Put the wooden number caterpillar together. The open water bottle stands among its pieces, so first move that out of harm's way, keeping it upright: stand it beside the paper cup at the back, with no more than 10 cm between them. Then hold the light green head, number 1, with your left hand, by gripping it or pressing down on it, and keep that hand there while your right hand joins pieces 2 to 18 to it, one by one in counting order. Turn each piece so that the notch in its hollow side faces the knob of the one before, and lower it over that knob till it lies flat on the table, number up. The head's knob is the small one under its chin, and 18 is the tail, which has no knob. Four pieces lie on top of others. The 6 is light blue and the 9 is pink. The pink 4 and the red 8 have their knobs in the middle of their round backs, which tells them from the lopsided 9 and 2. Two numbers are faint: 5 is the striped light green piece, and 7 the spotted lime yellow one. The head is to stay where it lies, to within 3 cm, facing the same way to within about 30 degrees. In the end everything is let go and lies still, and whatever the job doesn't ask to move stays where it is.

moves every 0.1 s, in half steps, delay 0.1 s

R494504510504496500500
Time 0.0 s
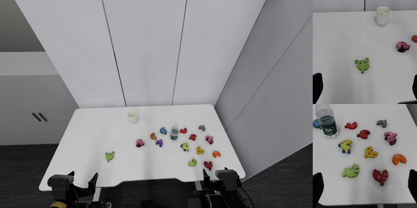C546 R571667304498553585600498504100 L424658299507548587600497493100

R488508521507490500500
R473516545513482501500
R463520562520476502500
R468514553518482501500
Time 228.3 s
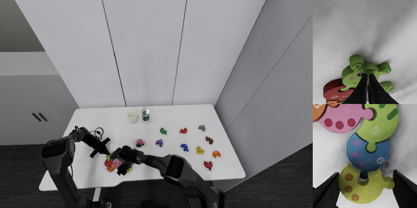C546 R459715323490599506560502580061 L426716344552584484565474571000

R507514497 L498508496
R509516496 L498508496
R509516496 L498508496
R508514498 L498508496
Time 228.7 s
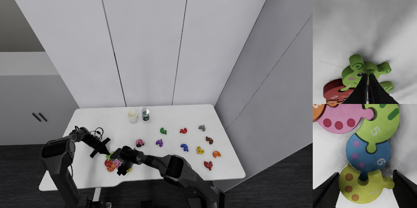C546 R459715323490599506560502580061 L426716344552584484565474571000

R500500500500500500490 L498508496
L498508496
L498508496
L498508496
R501496498 L498508496
R501490498 L498508496
R503472488499502497490 L498508496
R503454476500500496490 L498506496
R502462478 L498508496
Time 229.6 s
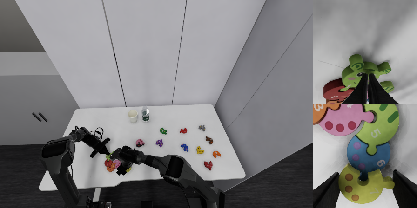C546 R458714323489599506560502580061 L426716344552584484565474571000

R501476482 L498508496
R501490491 L498508496
R504498498 L498508496
R504500500 L498508496
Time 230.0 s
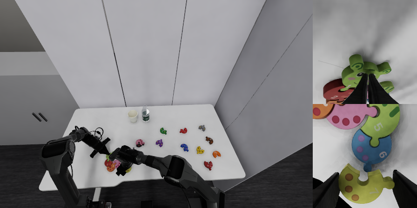C546 R459712321491599505560501580061 L426716344552584484565474571000

R504502500 L498508496
R504502500 L498508496
R504504500 L498508496
R504502500 L498508496
R504502500 L498508496
R505502499 L498508496
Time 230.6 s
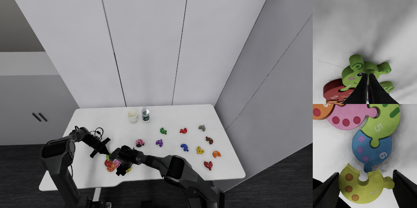C546 R459712321490599505560502580061 L426716344552584484565474571000

R505502499 L498508496
R504502500 L498508496
L498508496
L498508496
L498508496
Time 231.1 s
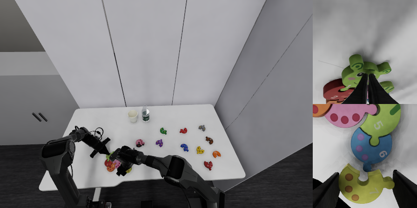C546 R459713321491599505560501580061 L426716344552584484565474571000

R501498503 L498508496
R502498504 L498508496
R504500505 L498508496
R504502505 L498508496
R503504507 L498508496
R501506505 L498508496
R500504504 L498508496
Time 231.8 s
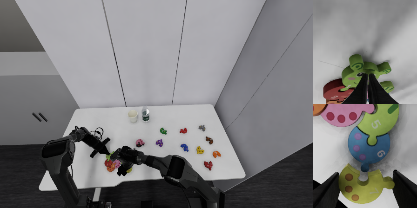C546 R460713322491599505560501580061 L426716344552584484565474571000

R501502503 L498508496
L498508496
L498508496
L498508496
L498508496
L498508496
L498508496
L498508496
R500504500 L498508496
R502508501 L498508496
R502512501 L498508496
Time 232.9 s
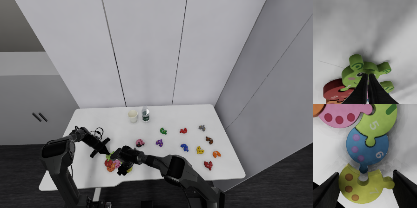C546 R460714322491599506560501580061 L426716344552584484565474571000

R500514500 L498508496
R499512502 L498508496
R500512500 L498508496
R501512498 L498508496
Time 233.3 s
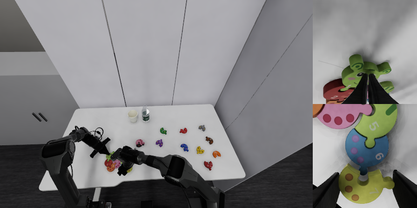C546 R460714322490599506560501580061 L426716344552584484565474571000

R503514499 L498508496
R503514499 L498508496
R501514498 L498508496
R501516498 L498508496
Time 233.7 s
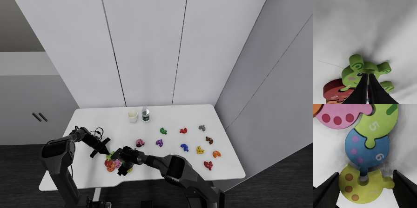C546 R460715322490599506560501580061 L426716344552584484565474571000

R501516498 L498508496
R503514499 L498508496
R503512499 L498508496
R503512499 L498508496
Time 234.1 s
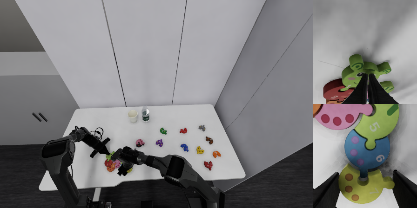C546 R460716323490599506560501580061 L426716344552584484565474571000

R503512499 L498508496
R503512499 L498508496
R503512499 L498508496
R503510499 L498508496
R503510499 L498508496
R500500500500500500490 L498508496
L498508496
R497490501 L498508496
R496484502 L498508496
R495484501 L498508496
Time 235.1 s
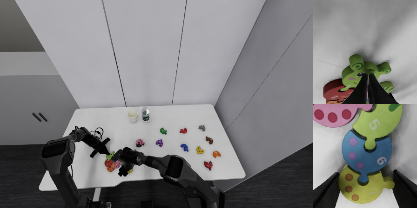C546 R460718322491599505560501580061 L426716344552584484565474571000

R495484501504500505490 L498508496
R496486502507500509490 L498508496
R497486501508500510490 L498508496
R497488498510500511490 L498508496
R495488497507500509514 L498508496
R493486496504500505507 L498508496
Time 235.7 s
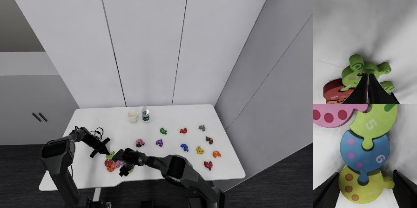C546 R461718323488599509560500580062 L426716344552584484565474571000

R491486495 L498508496
R492486493 L498508496
R492486493 L498508496
R494486494 L498508496
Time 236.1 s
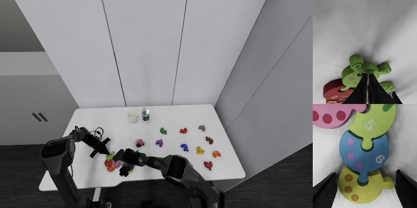C546 R461718324488599510560499580068 L426716344552584484565474571000

R495488497 L498508496
R497484498501500503500 L498508496
R498480499 L498508496
R500466500501500505500 L498508496
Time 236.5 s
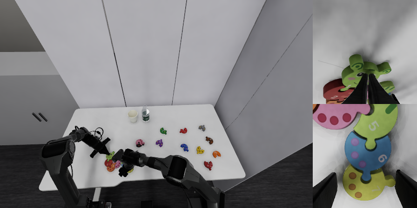C546 R460716323486598511560500580068 L426716344552584484565474571000

R501458498502500508500 L498508496
R523458500501502505500 L498508496
R548468498502504501500 L498508496
R570480500501506498500 L498508496
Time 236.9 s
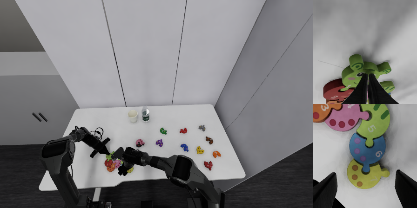C546 R460710323482598512560501580068 L426716344552584484565474571000

R581486504501508498500 L498508496
R587486510500510500500 L498508496
R589494511499510497500 L498508496
R590502509499510497500 L498508496
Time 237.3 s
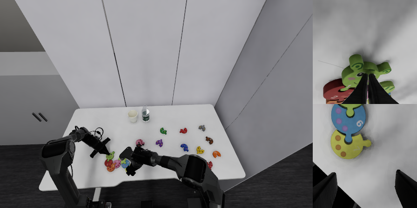C546 R474705322484598513563500578068 L426716344552584484565474571000

R593508509499510497500 L498508496
R568508508499508497500 L498508496
R567508509501508498500 L498508496
R572508508501510498500 L498508496
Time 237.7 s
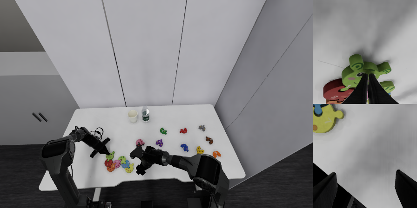C546 R487705322486598513567499574068 L426716344552584484565474571000

R586510507501512498500 L498508496
R566508507498510499500 L498508496
R568508508500512500500 L498508496
R573508506500514500500 L498508496
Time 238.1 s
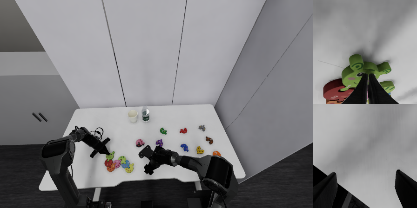C546 R499705322488598514571499571068 L426716344552584484565474571000

R587510506500516500500 L498508496
R567510505500512500500 L498508496
R567508505502514501500 L498508496
R574508505502516504500 L498508496
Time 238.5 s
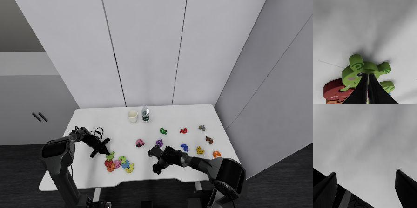C546 R509705323489598515576499565068 L426716344552584484565473571000

R587508506502520504500 L498508496
R567508505502516501500 L498508496
R565508504503518502500 L498508496
R574508505504520505500 L498508496
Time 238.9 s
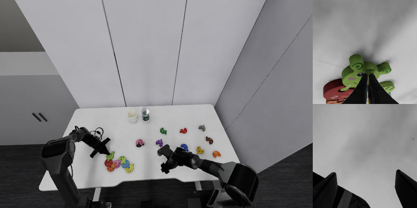C546 R522705323489598518582499557068 L426716344552584484565473571000

R589510504504526505500 L498508496
R566508502502520504500 L498508496
R564508501505522503500 L498508496
R572508504507526504500 L498508496
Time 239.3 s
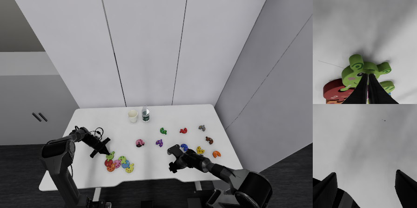C546 R534705324489597522589500546068 L426716344552584484565473571000

R578508502506528506500 L498508496
R582508503506532506500 L498508496
R585508502509536505500 L498508496
R566508500507530504500 L498508496
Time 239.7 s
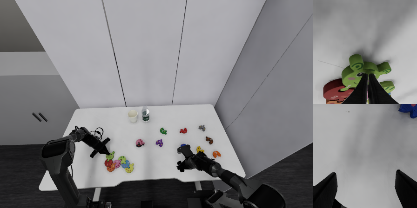C546 R545706324490596527594501533068 L426716344552584484565474571000

R567508501509532505500 L498508496
R576506501509538505500 L498508496
R557506502507528504500 L498508496
R558508500505530503500 L498508496
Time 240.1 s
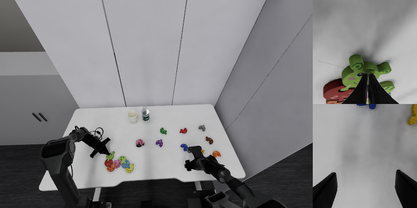C546 R558706325494594534599503511068 L426716344552584484565473571000

R567508501508536502500 L498508496
R577512500503542502500 L498508496
R574516497501540503500 L498508496
R559516498499532502500 L498508496
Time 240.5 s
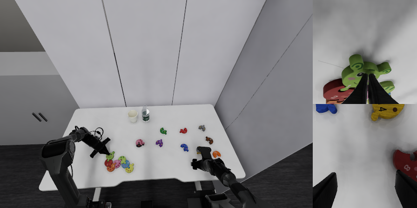C546 R569706325500592538600504491068 L426716344552584484565473571000

R546520497496526502500 L498508496
R537522497493520500500 L498508496
R533522496492518502500 L498508496
R526520495492516502500 L498508496
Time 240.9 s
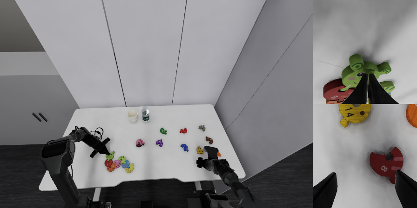C546 R577707326505592538597504476068 L426716344552584484565473571000

R524516498495512501500 L498508496
R516512500497508501500 L498508496
R515510502497508501500 L498508496
R515510502497508501500 L498508496
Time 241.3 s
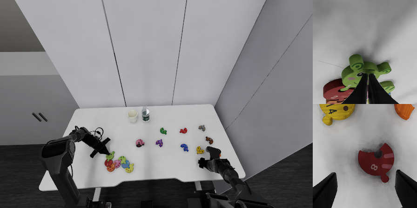C546 R580709325507594534595504470068 L426716344552584484565473571000

R520512502496510502500 L498508496
R519510504497510501500 L498508496
R511506504499506502500 L498508496
R507504504 L498508496
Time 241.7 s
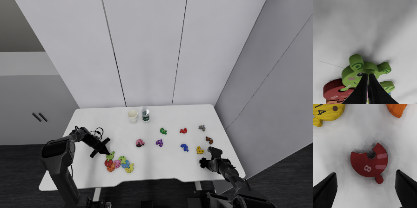C546 R582711325508594532594503466068 L426716344552584484565473571000

R504504505 L498508496
R502504504 L498508496
R501504505 L498508496
R502504504 L498508496
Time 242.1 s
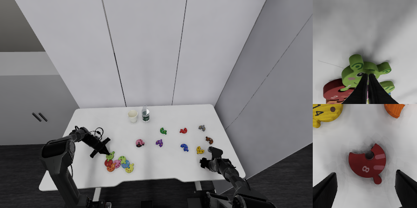C546 R583711325508594532594503465068 L426716344552584484565473571000

R502502504 L498508496
L498508496
L498508496
L498508496
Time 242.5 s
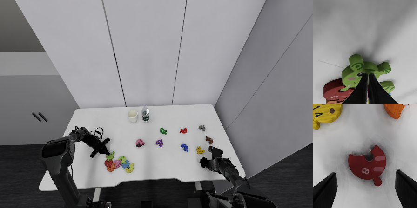C546 R583711325508594532594504465068 L426716344552584484565473571000

L498508496
R504504509496498500500 L498508496
R508506519493498500500 L498508496
R509520524487496502500 L498508496
R509530524480494502500 L498508496
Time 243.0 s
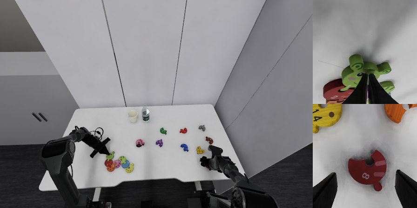C546 R584712327508595530594503466068 L426716344552584484565473571000

R505526515485496502500 L498508496
R503520507489498503500 L498508496
R500518496489500503500 L498508496
R500516496490500501500 L498508496
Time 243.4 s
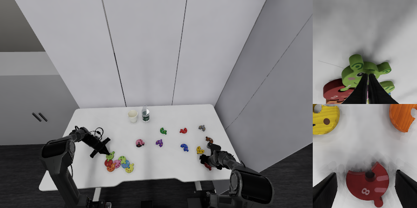C546 R585716330506597523594502467068 L426716344552584484565473571000

R499512497493500500500 L498508496
R499508495 L498508496
R499504495 L498508496
R498502496 L498508496
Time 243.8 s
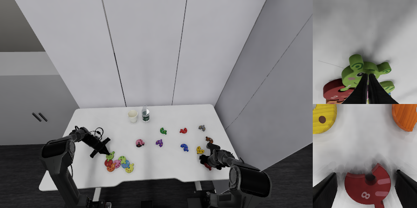C546 R585718330505598520594502467068 L426716344552584484565473571000

R499500497 L498508496
R500500496497500501492 L498508496
R500500496497500501492 L498508496
R499500497498498499485 L498508496
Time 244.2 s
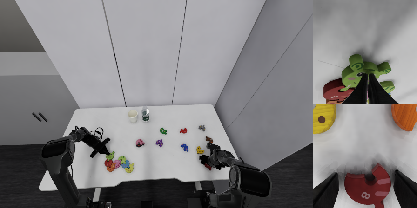C546 R585718330505598520594502467062 L426716344552584484565473571000

R498500496498500499485 L498508496
R499500497497500501485 L498508496
R500502496497500501485 L498508496
R499500497500498500492 L498508496
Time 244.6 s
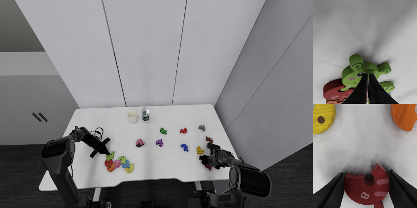C546 R585718330505598519594502467051 L426716344552584484565473571000

R498500499500500500492 L498508496
R498494499503500499492 L498508496
R500484500507500500490 L498508496
R500470500515500498490 L498508496
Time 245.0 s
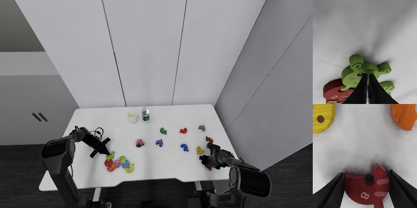C546 R585718330505598519594501467051 L426716344552584484565473571000

R499460497521500496490 L498508496
R499472495514500497490 L498508496
R498488496508500498490 L498508496
R498496496 L498508496
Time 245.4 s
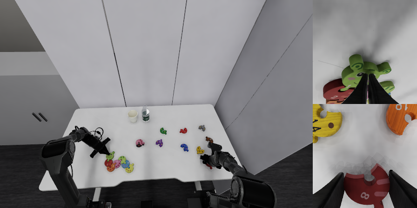C546 R585713330507596527595502468051 L426716344552584484565473571000

R499500495 L498508496
R499498497 L498508496
L498508496
L498508496
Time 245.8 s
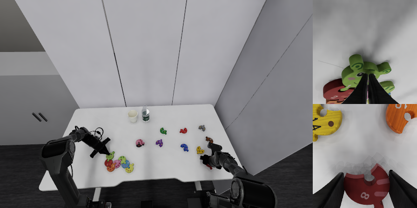C546 R585712330507596528595502468051 L426716344552584484565473571000

L498508496
L498508496
L498508496
R492496502502496501490 L498508496
R485494502503490499490 L498508496
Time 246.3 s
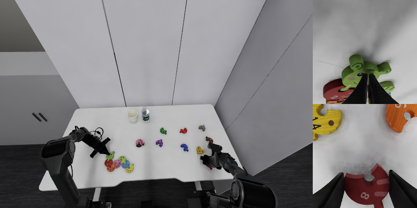C546 R585712330507596528595502468051 L426716344552584484565473571000

R467488501502476497490 L498508496
R454484498502466497490 L498508496
R442484496500458496490 L498508496
R438486491496452495490 L498508496
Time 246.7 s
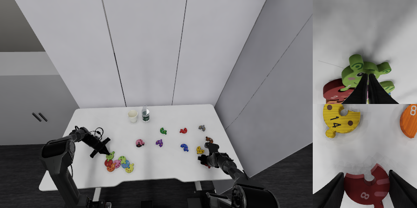C546 R580710331505594532598501480051 L426716344552584484565473571000

R434492489491452495490 L498508496
R432494489489450496490 L498508496
R432496492489450496490 L498508496
R434494498491450495490 L498508496
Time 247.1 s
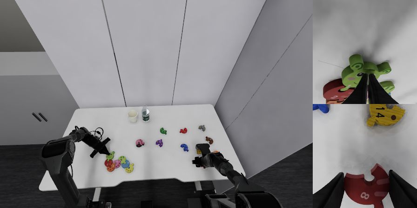C546 R571709329500595530600499503051 L426716344552584484565473571000

R433496499490450494490 L498508496
R431498498488450493490 L498508496
R432500497487450495490 L498508496
R432500497487450495490 L498508496
